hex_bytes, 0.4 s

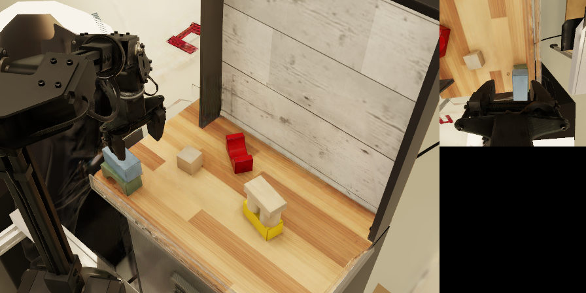R -117 573 533, -1 100 0, -76 -1 -65, 51. Camera 677, 0 74 67, 100 0 0

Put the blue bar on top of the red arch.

73F86B8768287F77FE000
